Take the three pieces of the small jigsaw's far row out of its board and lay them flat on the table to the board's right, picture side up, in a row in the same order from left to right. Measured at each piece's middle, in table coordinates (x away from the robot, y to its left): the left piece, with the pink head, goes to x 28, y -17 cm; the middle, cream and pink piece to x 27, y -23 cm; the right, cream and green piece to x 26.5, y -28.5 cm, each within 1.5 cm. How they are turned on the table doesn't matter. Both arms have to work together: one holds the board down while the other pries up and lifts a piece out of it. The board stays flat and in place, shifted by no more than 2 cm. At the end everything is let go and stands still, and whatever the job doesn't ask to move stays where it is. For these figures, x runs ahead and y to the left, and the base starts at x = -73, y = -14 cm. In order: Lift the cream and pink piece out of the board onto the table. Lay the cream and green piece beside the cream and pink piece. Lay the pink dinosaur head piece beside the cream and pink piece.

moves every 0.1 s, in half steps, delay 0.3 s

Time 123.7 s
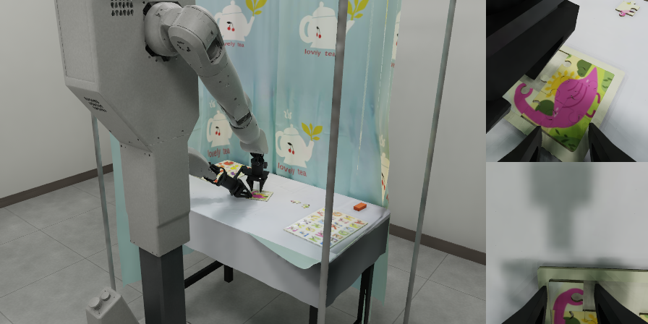C520 R512719752498599514594507467040e483597665 L505717738580557518521502402039e378624698 E500551

R509518471 L482524489497500505500
R508518469e547550431 L481522490498500507500
R507520471e544552434 L479522491498500510500e490506498
R512524461e534544447 L481524490497500508500
R508522469 L481524490
R505524472 L481524490
R505522475 L482524489
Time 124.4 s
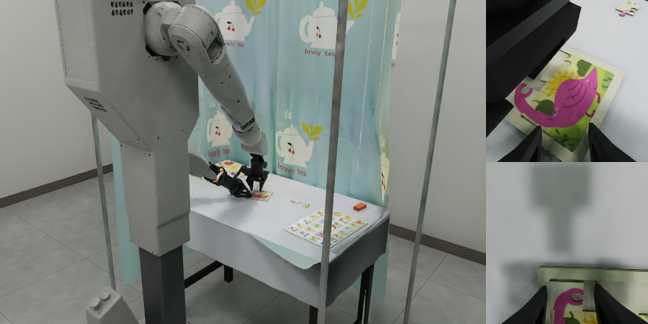C520 R512718752498599516594508468040e487600660 L505717738580557519522502402039e378623698 E500551

R505522475 L482524491
R505522475 L481524490
R505520475e504512489 L481524490
R505520475e504512489 L481524490
R506522474 L484524490
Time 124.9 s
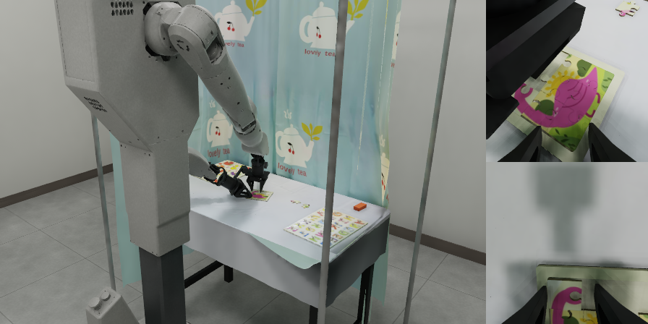C520 R512718752497599516594508467040e488602658 L505717738580557518521502402039e378624698 E500551

R505522475 L482524491
R506522474 L481524490
R505522475 L482524489
R505522475 L481524490
R507526471496502501500 L482524491
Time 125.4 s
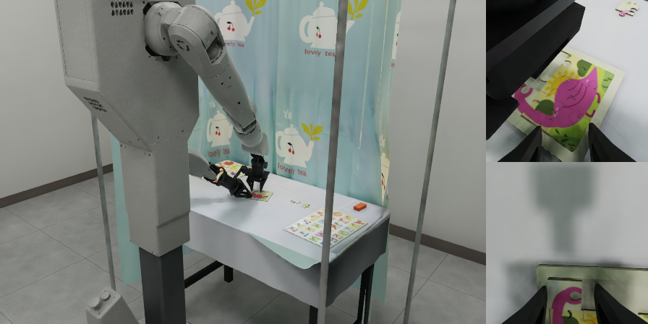C520 R512718752497599517594508468040e489602658 L505717738580557518521502402039e378624698 E500551

R508530467 L481524490
R510530465 L481524490
R508530467 L481524490
R508530467 L482524491
R508530467 L482524491
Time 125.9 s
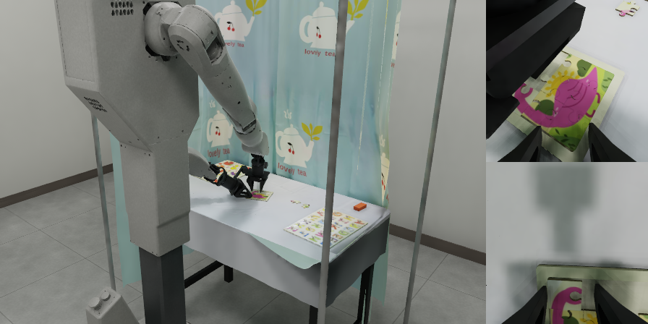C520 R512719752497599517594509468040e489601658 L505717738580557518521502402039e378624698 E500551

R507530468 L481524490
R507530468 L481524490
R507530468 L481524490
R508530467 L484524490
R508530467 L482524491
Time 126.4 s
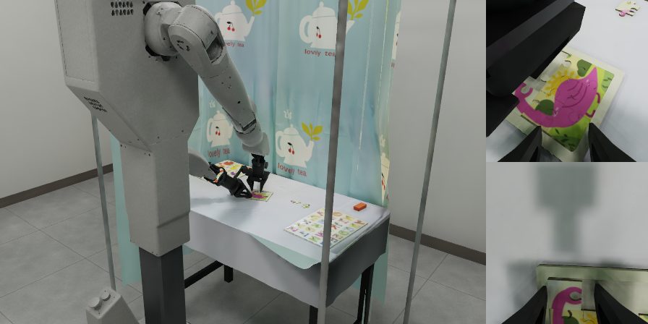C520 R512719752496599517594509468040e488601659 L505717738580557518521502402039e378624698 E500551

R508528467 L481524490
R508528467 L481524490
R510530465496500498495 L482524491
R511528464494502500495 L481524490
R514528464493502498495 L482524489
R513528466493502498495 L482524491
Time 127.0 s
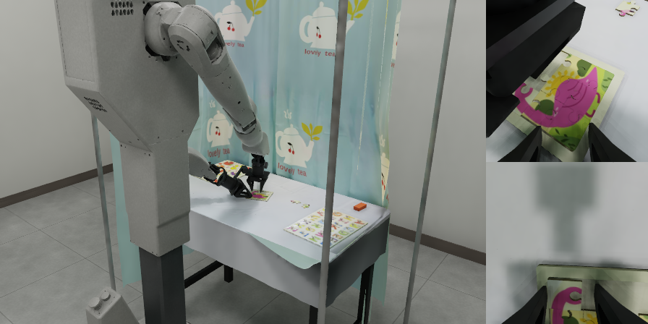C520 R512718752496599517594509468040e489601659 L505717738580557518521501402039e378624698 E500551

R513528466493502498495 L484524490
R510528465 L482524489
R506528466494500492500 L482524491
R502528469491500487500 L482524491
R502528469491500489500 L481524490
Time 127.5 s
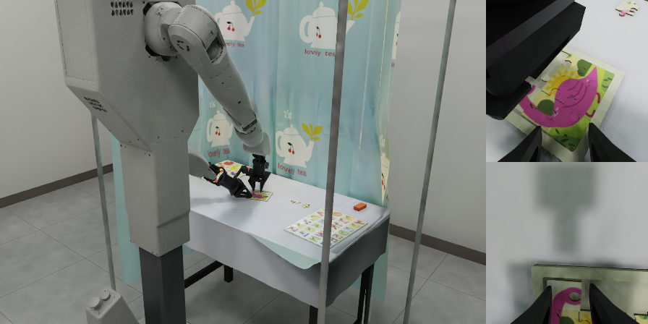C520 R513719752496598517594510467032e489601659 L505717738580557518521501402039e378624698 E500551

R502528469493502495500 L482524489
R503528466493502498500 L482524491
R503528466494502500500 L481524490
R504528468 L482524491
R504528468 L482524491
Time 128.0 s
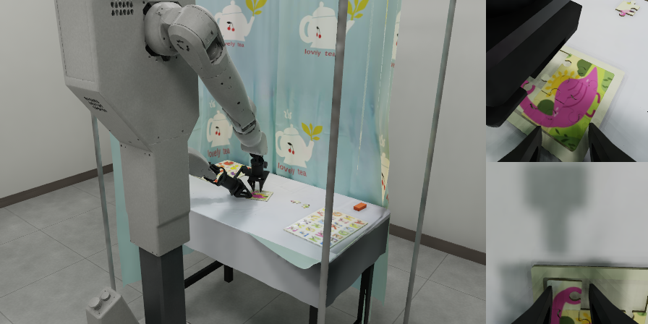C520 R513718752501599515595504468031e488602658 L505717738580557518521501402039e378624698 E500551

R504528468494500500500 L482524491
R504528468494500500500 L482524489
R504528468494502500500 L484524490
R504528468493502498500 L482524491
R502520477494502500500 L481524490
R500510487494502500500 L481524490
R506512482 L482524491
R512514480 L482524491
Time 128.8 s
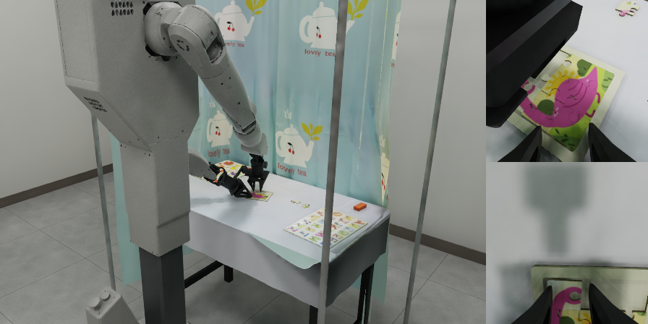C520 R513718752501599515595504468031e488602658 L505717738580557518521501402039e378624698 E500551

R512514480 L481524490
R517514477 L481524490
R522514476 L482524491
R522514476 L482524491
R526514475495500497500 L481524490
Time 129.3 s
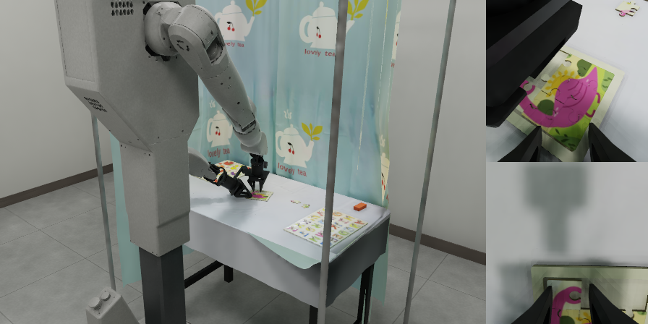C520 R513718751501599515594504467031e488602658 L505717738580557518521501402039e378624698 E500551

R530514474495500497500 L481524490
R530514474493500495500 L481524490497500505500
R529514475495500494500 L482524491
R527514477495500494500e512504492 L484524490
R522514479495502494500 L481524490497500505500
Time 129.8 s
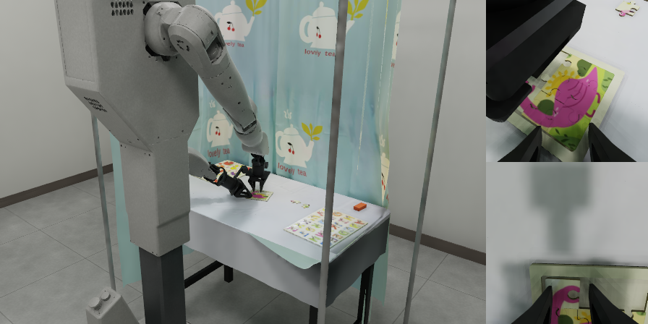C520 R514718751499599515594506468031e489602658 L505717738580557518521501402039e378624698 E500551

R522512479496502495500 L481524490
R519514479496502495500 L482524491
R514514483 L481524490497500505500
R513512484 L481524490497500505500
R511512485 L482524491497500505500
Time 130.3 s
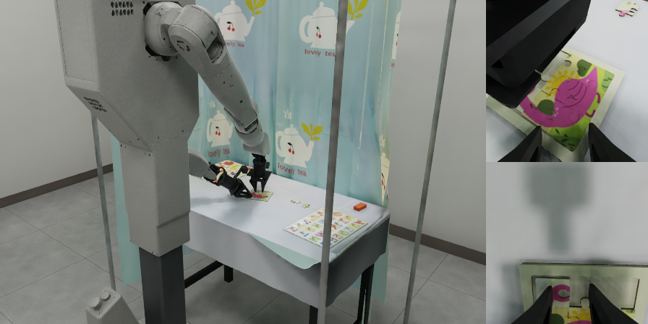C520 R516718750500599514594504467031e490602658 L505717738580557518521501402039e378624698 E500551

R507512486 L482524491
R501512489 L482524491497500505500
R502512490 L481524490498500507500
R505514490 L482524491
R505514493 L482524491
R505514493 L481524490
R505512493 L482524491
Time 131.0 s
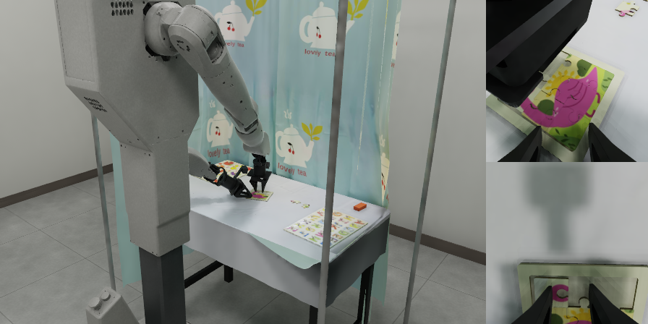C520 R516718750501599514594504467031e490601658 L505717738580557518521501402039e378624698 E500551

R505512493 L482524491
R511514491e495500507 L482524491
R517514489e497498508 L482524491
R518514487 L482524491
R521512487 L482524491
